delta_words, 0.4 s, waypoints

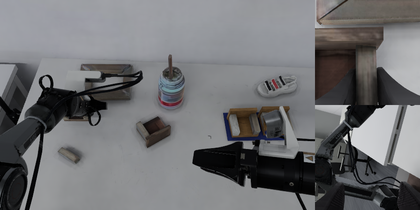R 76 413 172, -92 29 25, 34 92 19, 47. L -207 687 454, 2 87 50, 100 -2 -1, 16. Camera 762, 0 83 56, 100 0 0

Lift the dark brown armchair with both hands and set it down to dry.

R left 8 near 11 tipnear 3 ccw 4 tipleft 2 close 1 L left 3 down 1 near 3 tipleft 1 close 16
